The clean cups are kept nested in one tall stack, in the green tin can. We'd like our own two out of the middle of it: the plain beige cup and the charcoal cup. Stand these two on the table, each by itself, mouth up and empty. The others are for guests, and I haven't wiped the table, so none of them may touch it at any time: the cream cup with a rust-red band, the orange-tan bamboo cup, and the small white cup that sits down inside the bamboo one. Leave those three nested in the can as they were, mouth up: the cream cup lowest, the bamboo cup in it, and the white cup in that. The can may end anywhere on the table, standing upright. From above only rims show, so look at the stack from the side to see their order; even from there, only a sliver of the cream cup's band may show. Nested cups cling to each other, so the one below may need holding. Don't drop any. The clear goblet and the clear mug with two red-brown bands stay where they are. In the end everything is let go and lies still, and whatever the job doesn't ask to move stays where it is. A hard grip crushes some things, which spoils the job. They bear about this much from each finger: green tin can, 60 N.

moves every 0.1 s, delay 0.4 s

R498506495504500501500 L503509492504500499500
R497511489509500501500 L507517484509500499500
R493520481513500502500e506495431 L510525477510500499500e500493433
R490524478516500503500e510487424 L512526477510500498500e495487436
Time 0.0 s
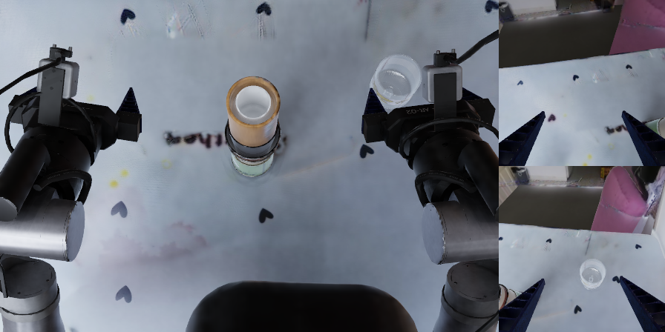C577 R557724328488557581599501514104e565720218 L447725329511559580599502485104e436721218

R488528477512493503500 L514528478508502498500
R487526481510488502500 L515528480507504498500
R490521487509486501500 L515525483507507498500e477483472
R488522488506483502500e570472505 L515524484506508498500e468484482
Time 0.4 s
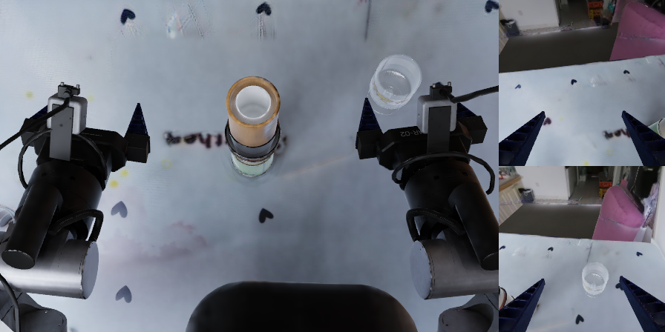C577 R554729323487538591599501514104e568718201 L450732322512544589599503485104e436719201

R489519490506482502500e576466523 L516523485505509499500
R487519491506482501500 L516522486504510499500
R485519492504482501500 L517522487504511499500
R484518492503481501500 L518522488504511499500
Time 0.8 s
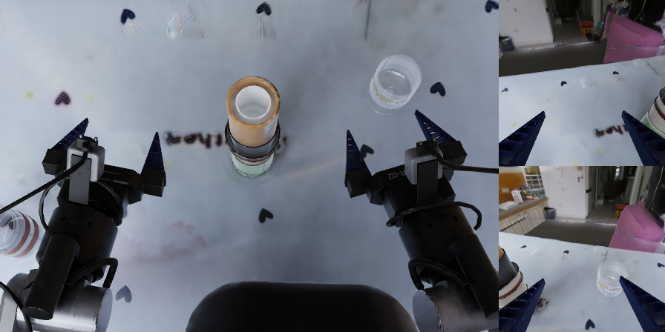C577 R547737316462522590592502538104e590706193 L457741315523531592597501475104e428712187

R483517494503481501500 L520522490503511498500
R482518494502480500500e507485553 L521521491502511498500
R482517495502480500500 L522521492501511499500
R483516497502481500500 L523520492501511499500
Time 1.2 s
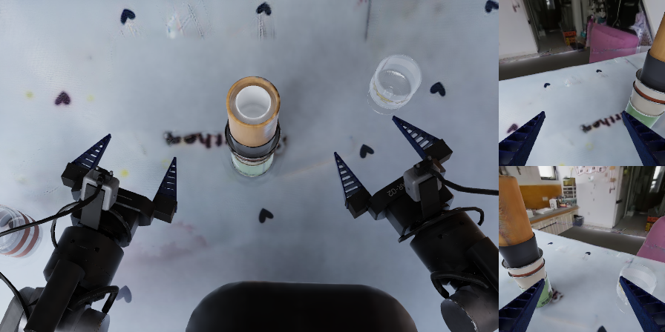C577 R542742314442515580581502558104e611694208 L463748310536525590593501462104e418708188

R482515499501481499500 L524519493501512499500
R480514499500481499500 L524519494500512500500
R489509501501489499500 L514512497499507500500
R492507501501492499500 L512510497499506500500
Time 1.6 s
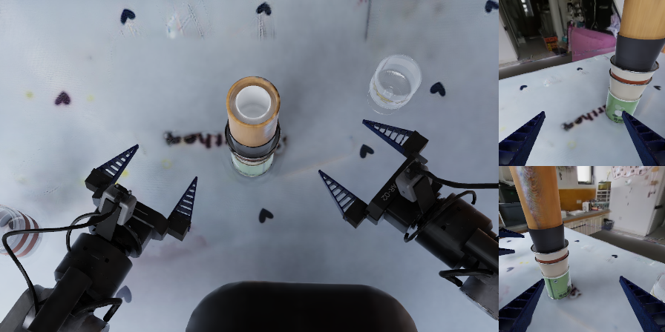C577 R534749312421511561561501579104e614688229 L472756307551521584585501448104e410707196

R490508499500490499500 L515511497500507500500
R489506501500490499500 L514510498500507500500
R493505501500494499500 L510507498500504500500
R495503501501496500500 L508506499500503500500
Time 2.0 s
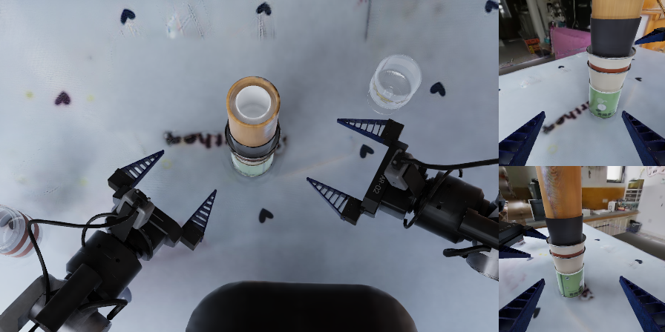C577 R528753311411512544544501590104e609689242 L480761305561521576578500438104e406707205

R496503500500496500500 L509506498500504500500
R496502501500497500500 L507505499500504500500
R497501500500497500500 L505504499
R497502499 L505504499500502500500
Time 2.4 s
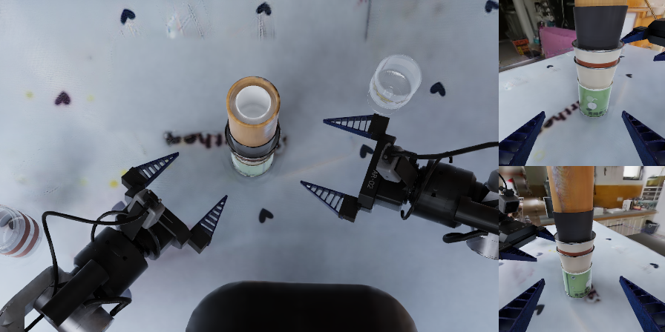C577 R524755311407512535535500594104e604690247 L484765304566521572574500432104e405708210

R497502500500498500500 L506504499500503500500
R496502500500497500500 L505504500
R497501501 L504503499500502501500
L503502499
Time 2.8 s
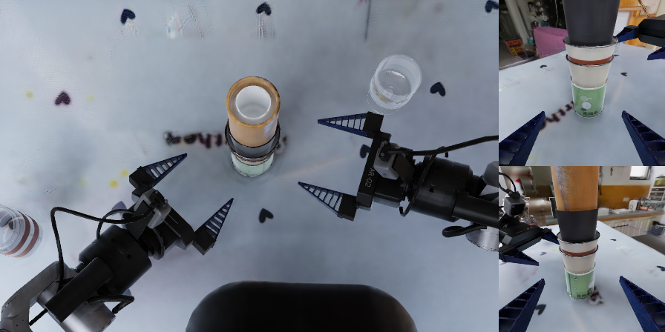C577 R523755311406512531531500595104e602691250 L487766304569520569571500430104e405708214

hold
hold
hold
hold
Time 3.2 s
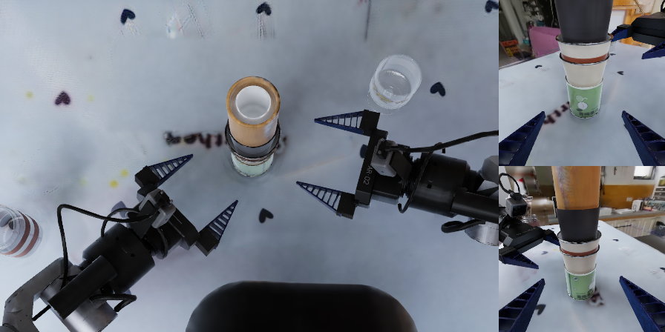C577 R522756312405512529529500596104e600692251 L488767303571521568569500428104e406709216

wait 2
R487502502 L510502508
R474504505 L520504516
R467504506 L524503521
R469504508 L522504521
R470504509 L522505521
R470503510 L522506521
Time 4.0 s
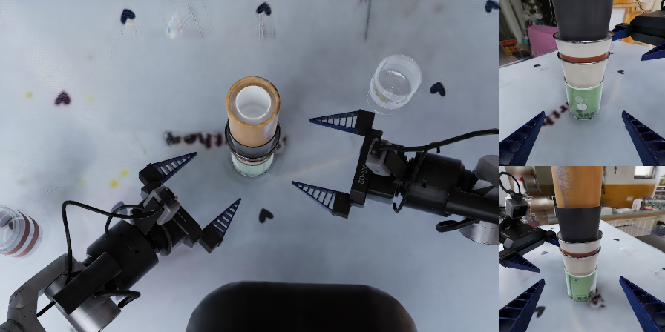C577 R517757312405512528529501596104e598693252 L492768306571521567569500428104e409710218

R476502508 L517505517
R483501507 L513504513
R492501505500500500460 L507503506500500500460
R498500503500500500460 L503500502500500500460
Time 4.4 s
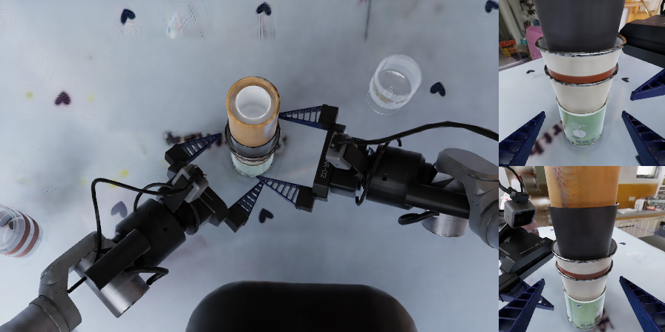C577 R504759315405512528528500596104e591696255 L502770315571521567569500428104e416714225

R501501501500500500473 L500500500500500500469
R501501500500500500486 L501499500500500499487
R501501500500500499486 L501499500500500499487
R501501500500501499486 L501499500500500500487
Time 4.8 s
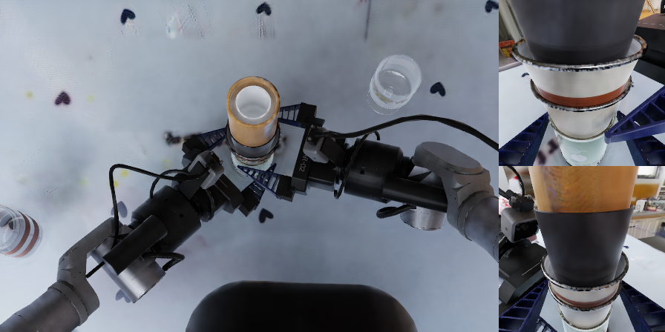C577 R499759317405512528528500596077e587697257 L505772318571521567569500428072e420716229

R501497499
R501494500
R500483500
R498473500
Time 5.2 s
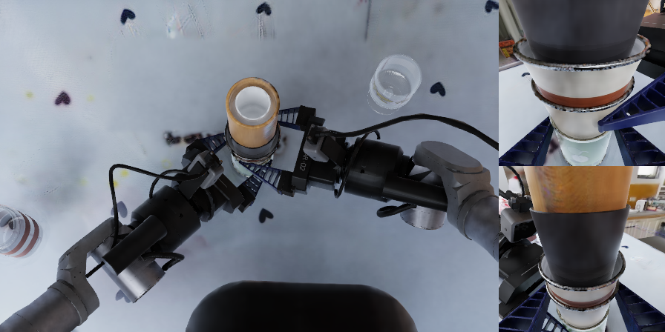C577 R499759317405512528528500596077e588697257 L505771318571521567569500427072e420716229

R497476500 L497503501
R496479501 L497502501
R499481502
R498478503
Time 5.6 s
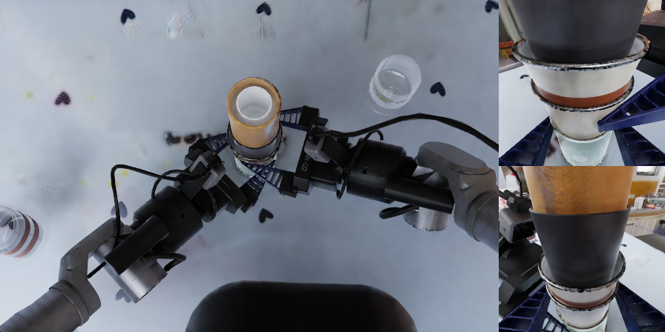C577 R500755317405514529529500596077e592694257 L506771318571521567569500427072e420716229

R498484502
R498486501
R499487502
R498487502
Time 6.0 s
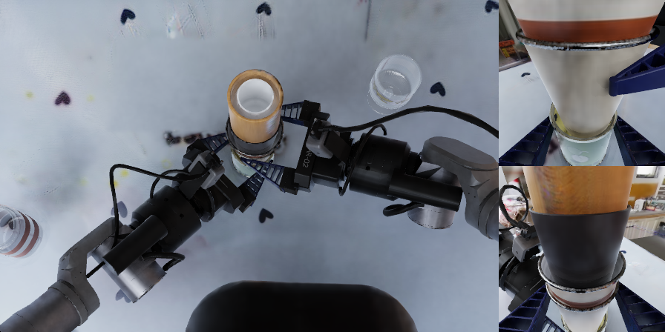C577 R500748317405514529529500596077e596690257 L505771318571521567569500427072e420716229

R498488502
R499489502
R499489502
R499489502
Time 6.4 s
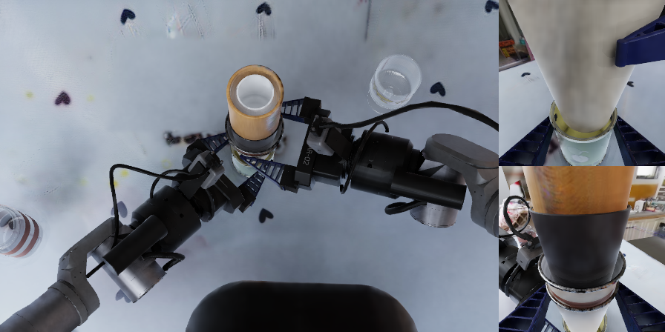C577 R500746317405514529529500596077e598688257 L505771318571521567569500427072e420716229

R498490502
R498492502
R499494502
R499494502
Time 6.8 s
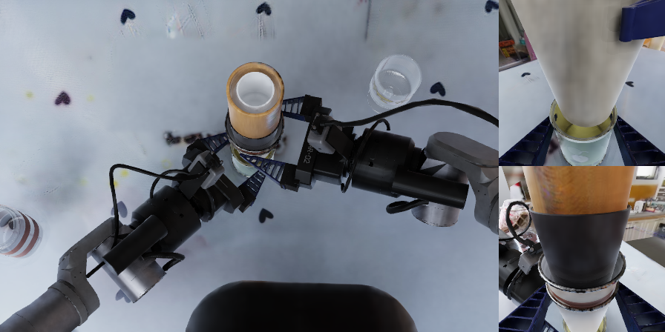C577 R500743317405514528529500596077e599687257 L505771318571521567569500427072e420716229

R499495502
R499495502
R499496501
R499497501
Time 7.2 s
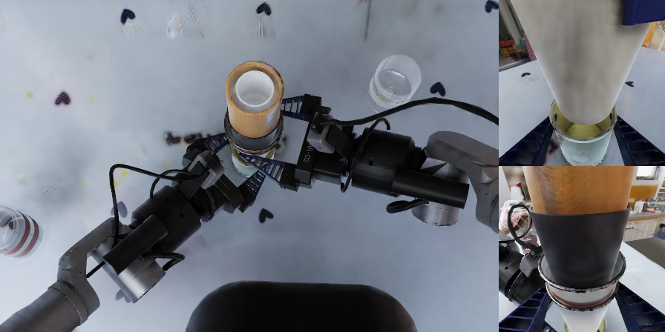C577 R500743317405513528529500596077e599686257 L505771318571521567569500427072e420716229

hold
hold
hold
R504500493 L500500500500500500532
